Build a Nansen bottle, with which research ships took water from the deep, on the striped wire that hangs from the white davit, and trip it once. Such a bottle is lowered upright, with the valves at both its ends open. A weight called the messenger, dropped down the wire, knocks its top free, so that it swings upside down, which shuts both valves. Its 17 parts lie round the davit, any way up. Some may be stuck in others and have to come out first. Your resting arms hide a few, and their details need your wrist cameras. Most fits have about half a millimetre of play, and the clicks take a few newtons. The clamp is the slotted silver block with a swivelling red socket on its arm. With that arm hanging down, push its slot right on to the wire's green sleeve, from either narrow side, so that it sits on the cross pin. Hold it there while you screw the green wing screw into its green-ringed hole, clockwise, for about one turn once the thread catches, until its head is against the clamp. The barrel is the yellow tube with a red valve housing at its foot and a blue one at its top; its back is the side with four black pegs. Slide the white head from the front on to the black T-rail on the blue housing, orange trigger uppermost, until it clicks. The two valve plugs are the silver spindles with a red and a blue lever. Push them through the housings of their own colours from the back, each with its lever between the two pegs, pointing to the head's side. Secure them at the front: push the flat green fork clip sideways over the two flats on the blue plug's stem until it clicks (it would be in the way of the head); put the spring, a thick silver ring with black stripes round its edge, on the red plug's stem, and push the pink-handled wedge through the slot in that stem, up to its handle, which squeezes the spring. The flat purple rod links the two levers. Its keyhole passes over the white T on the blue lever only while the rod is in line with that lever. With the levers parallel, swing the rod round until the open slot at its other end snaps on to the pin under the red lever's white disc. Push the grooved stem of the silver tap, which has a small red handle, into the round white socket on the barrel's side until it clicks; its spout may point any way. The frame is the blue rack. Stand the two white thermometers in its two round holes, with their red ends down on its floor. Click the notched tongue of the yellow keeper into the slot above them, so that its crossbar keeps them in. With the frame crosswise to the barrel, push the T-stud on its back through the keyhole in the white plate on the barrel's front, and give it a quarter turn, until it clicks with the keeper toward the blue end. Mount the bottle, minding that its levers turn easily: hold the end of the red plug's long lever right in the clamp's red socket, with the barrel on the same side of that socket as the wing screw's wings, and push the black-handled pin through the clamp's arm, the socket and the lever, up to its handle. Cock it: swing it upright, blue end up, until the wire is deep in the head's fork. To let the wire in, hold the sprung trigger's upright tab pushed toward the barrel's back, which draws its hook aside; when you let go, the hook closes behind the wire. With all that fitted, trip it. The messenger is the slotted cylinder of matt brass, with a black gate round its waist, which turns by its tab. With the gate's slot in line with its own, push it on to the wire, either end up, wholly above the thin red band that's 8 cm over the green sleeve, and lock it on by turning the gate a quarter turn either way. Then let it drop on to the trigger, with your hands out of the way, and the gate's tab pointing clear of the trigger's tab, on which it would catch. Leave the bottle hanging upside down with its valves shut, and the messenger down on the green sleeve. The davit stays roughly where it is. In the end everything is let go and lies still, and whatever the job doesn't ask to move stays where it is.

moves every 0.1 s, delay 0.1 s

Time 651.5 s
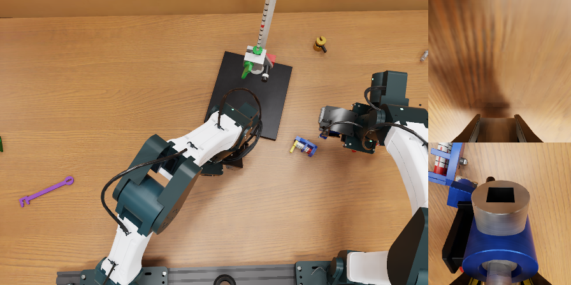C571 R581705329497595530523471593028 L489730315460592497503498400026

L508494501502500497490
L508496501502500497490
L508497501501500497490
L507498500501500497490
L507498500
L506498499
L505498498
L505498498
L505497498
L505497498
L505497498
L505497498
L505497498
L505497498
L505497499
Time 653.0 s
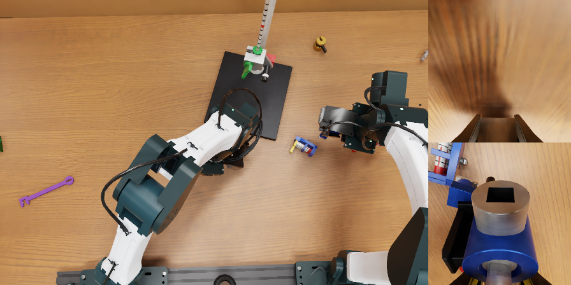C571 R581705329497595530523471593028 L489730315461592498503499400026

L504497499
L503498500
L503498500
L503497500
L503497500
L503497500
L503498500
L503498500
L503497500
L503497500
L503497500
L503498500
L503498500
L503497500
L503497500
L503497500501499499524
L503498500501499498524
L503498501501499498519
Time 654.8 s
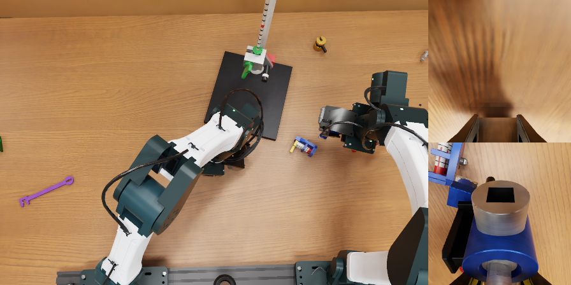C571 R581705329497595531523471593028 L490731315461592497503499400048

L501497501
L500497502
L500497502
L504493505
L507489507502499499500
L511488508503499498500
L512490507503500499500
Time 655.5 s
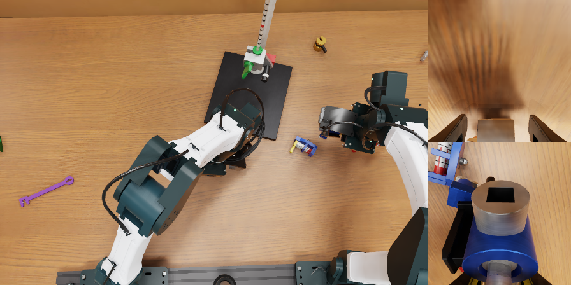C571 R581705329497595531523471593028 L492729315462593498503499400048

L514491505
L515491504
L516491502501499500500
L515493498499499500500
L510490486497500500500
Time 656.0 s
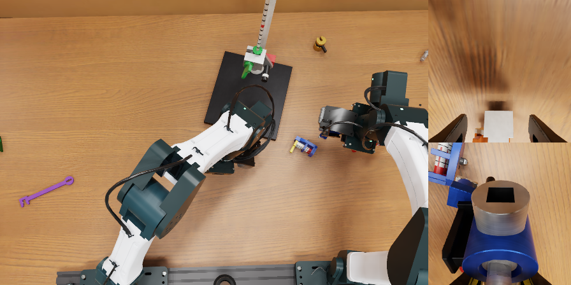C571 R581705329497595531523471593028 L497725315463593500502500400048

L505488474495501500500
L501483466493502500500
L498477462493503499500
L499478469495502497500
L497480468495502497490
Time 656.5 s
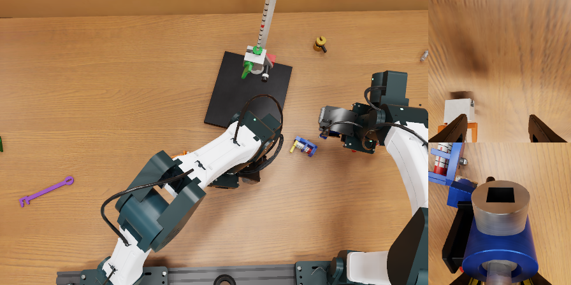C571 R581705329497595531523471593028 L498719302463593493497492400048

L493482464493503498490
L490481460492504499495
L494486472494503498500
L493487472494503498500
L489487468493503499500
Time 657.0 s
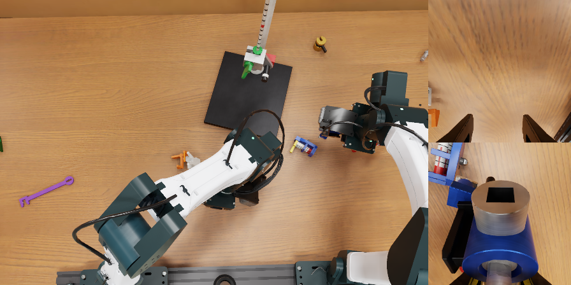C571 R581705329497595531523471593028 L496713289465593488493485401039

L486484461492504499500
L491488472494503499500
L488489473494502498500
L484489469492501499500
L486489474493501499500
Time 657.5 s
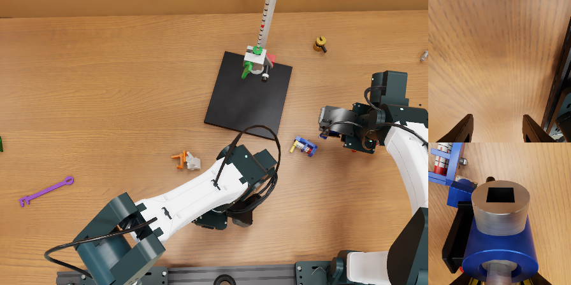C571 R581705329497595531523471593028 L490708276465592481490476403039

L490491485495495497500
L489494494496490497500
L494496511498486496500
L501498528501482494500
L505499527502485495500
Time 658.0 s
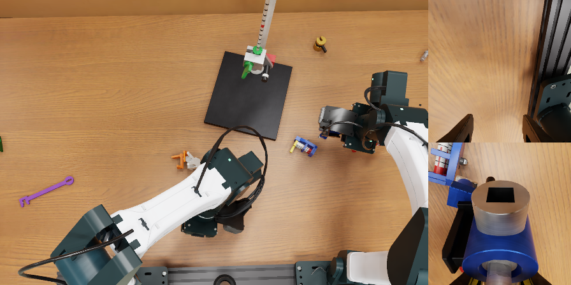C571 R581705329497595531523471593028 L487706275472593475499473404039

L504500534503484495500
L500501539503481495500
L498501533502484496500
L495501534503484497500
L493502538503482496500
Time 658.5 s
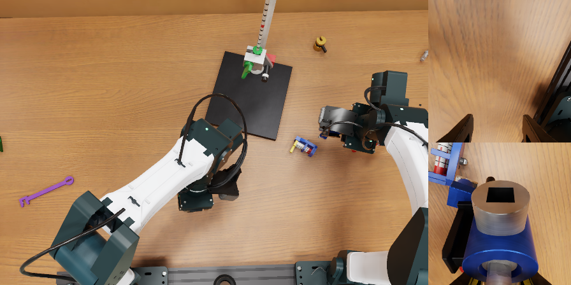C571 R581705329497595531523471593028 L486706287483595474518477404039

L493502535503484497500
L489502536503484497500
L487501538504483497500
L487501537504484497500
L483501536504483497500
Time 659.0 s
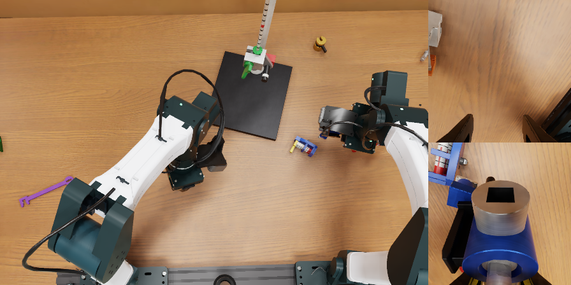C571 R581705329497595531523471593028 L481707300493597476538481410039

L480502538504483497500
L480502536503483497500
L478502536504483498500
L475502536504483498500
L474501535504484498500
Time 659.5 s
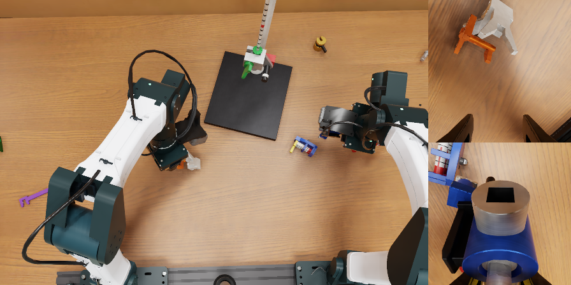C571 R581705329497595531523471593028 L472708312500598480556484419039

L470502534504483498500
L469502533505483498500
L467502533505483498500
L465502531505483498500
L463502530505483498500
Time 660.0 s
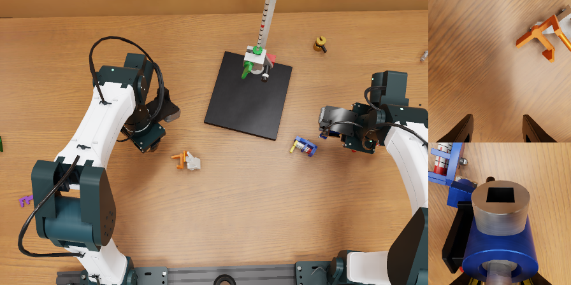C571 R581705329497595531523471593028 L459708323506599488572487432039

L460502528504483498500
L473502521503488499500
L472502520503489499500
L467502520504488499500
L457502524505484499500
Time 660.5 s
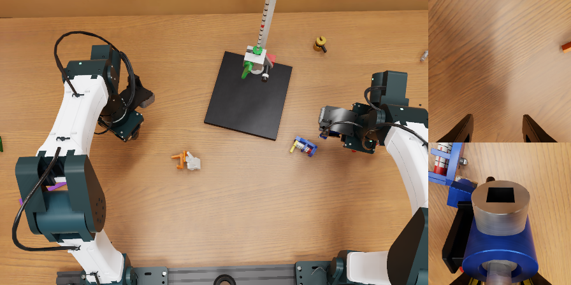C571 R581705329497595531523471593028 L447709330509599494583489445039

L466502518504488500500
L467502516504488500500
L463501516504488500500
L454502518505485500500
L463502514504488500500
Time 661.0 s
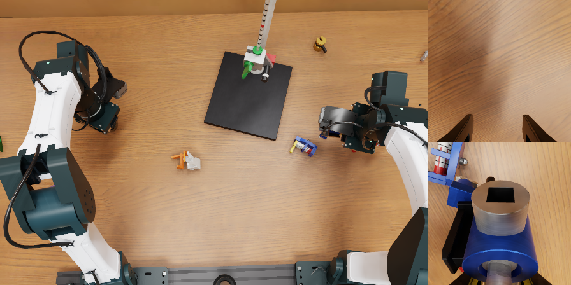C571 R581705329497595531523471593028 L432709335509600501591492459039

L464502511503488499500
L461501511504488499500
L452502512505485500500
L462502509503488500500
L463502507503489500500
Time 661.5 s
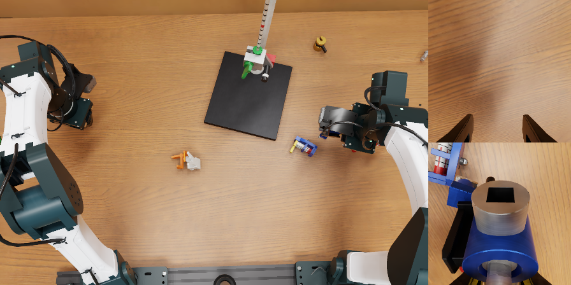C571 R581705329497595531523471593028 L417709337508599507596494474039

L460502506504488500500
L451502504505486501500
L461502504503489501500
L462502502503489500500
L459502501503489501500
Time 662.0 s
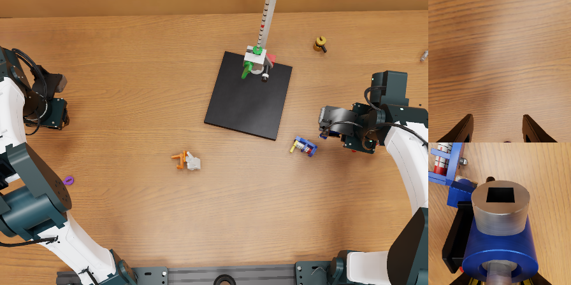C571 R581705329497595531523471593028 L405709337506599512599495487039

L450502498504486501500
L460502499503489501500
L461502498503489501500
L459502497504489501500
L451502494505487501500
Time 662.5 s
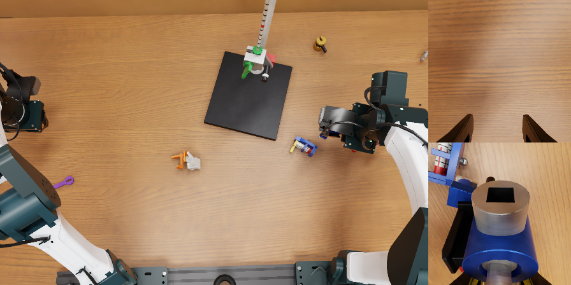C571 R581705329497595531523471593028 L390709335503599517600497501039

L460502494503489501500
L462503493503490501500
L460503492504489501500
L453503489504488502500
L462503491503490501500
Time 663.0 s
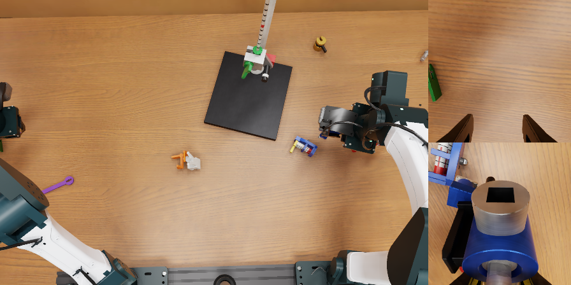C571 R581705329497595531523471593028 L375710330498598521599499515039

L467505493502491501500
L470507495502492501500
L469508494503492501500
L471508492502493501500
L476508493502494500500
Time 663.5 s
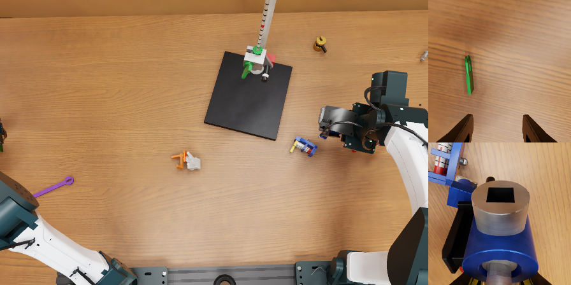C571 R581705329497595531523471593028 L366711326494597523597500524039

L480509496501495500500
L483509497501496500500
L483509497501496500500
L483509496501496500500
L484510498501496500500
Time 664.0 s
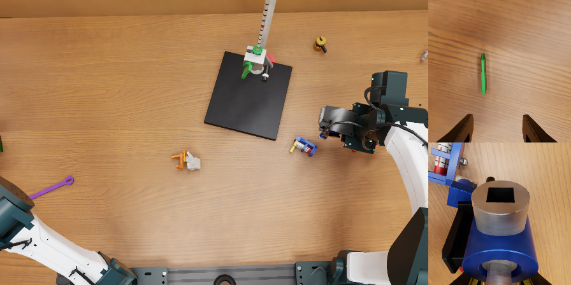C571 R581705329497595531523471593028 L363713325493597523596500527039

L486510500501497500500
L488508501
L489506500
L489505500
L489503500
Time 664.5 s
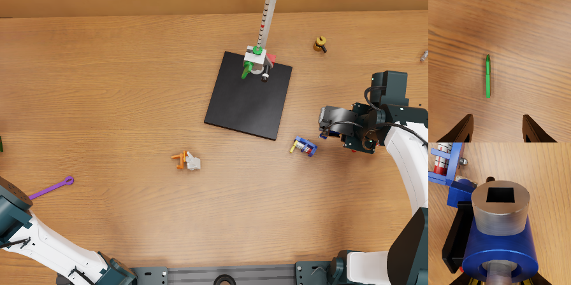C571 R581705329497595531523471593028 L362715325494597523596500528039

L489503500
L489503500
L489503500
L489503500
L491503499
L495502499
L497500500
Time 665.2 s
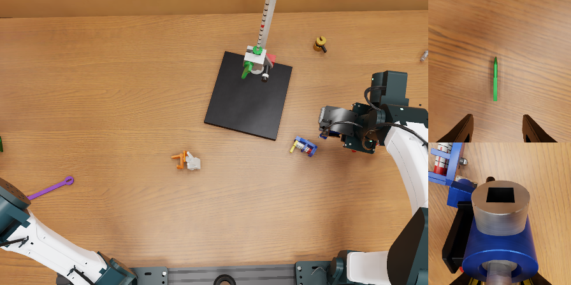C571 R581705329497595531523471593028 L360716325493597524596500529039

hold
hold
hold
hold
hold
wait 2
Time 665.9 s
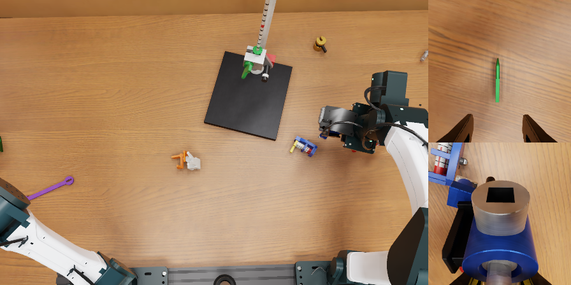C571 R581705329497595531523471593028 L359716325493597524596500530039

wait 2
L502505503500500501495
L503510506500501501495
L504520507
L507529505497502498500
L509528501496501497500
L510526501496501498500
